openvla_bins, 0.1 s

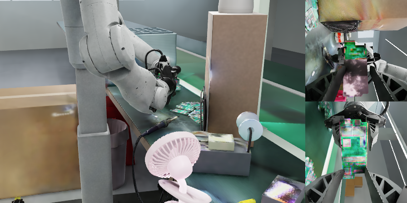R 90 -89 1282, 40 -29 87, 0 -95 -32, 38. L 58 -98 1308, 9 31 -95, -3 -95 -31, 45. Camera 450, 0 -95 -31

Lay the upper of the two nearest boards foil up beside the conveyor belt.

128 128 128 128 128 128 85 128 128 128 128 128 128 89
